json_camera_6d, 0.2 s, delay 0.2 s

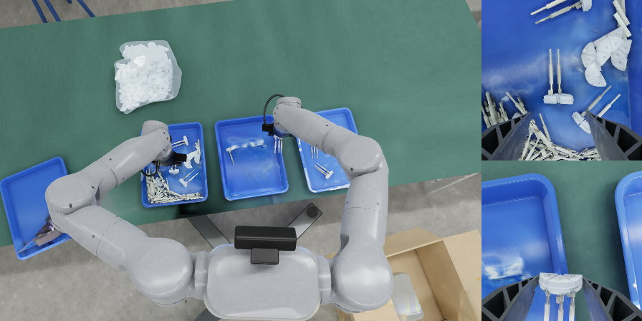R 148 -98 1301, 0 19 98, 100 4 -1, 38. L -258 23 1250, 0 33 94, 100 5 -2, 51. Camera 1268, 0 -33 -94
{"right": {"position": [0.148, -0.098, 1.301], "rotation": [0.043, -0.981, 0.188, 0.999, 0.042, -0.012], "gripper": 0.038}, "left": {"position": [-0.258, 0.023, 1.250], "rotation": [0.052, -0.944, 0.327, 0.999, 0.050, -0.016], "gripper": 0.051}}

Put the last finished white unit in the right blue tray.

{"right": {"position": [0.213, -0.101, 1.302], "rotation": [0.090, -0.977, 0.193, 0.996, 0.085, -0.032], "gripper": 0.034}, "left": {"position": [-0.258, 0.022, 1.249], "rotation": [0.052, -0.944, 0.327, 0.999, 0.050, -0.015], "gripper": 0.052}}
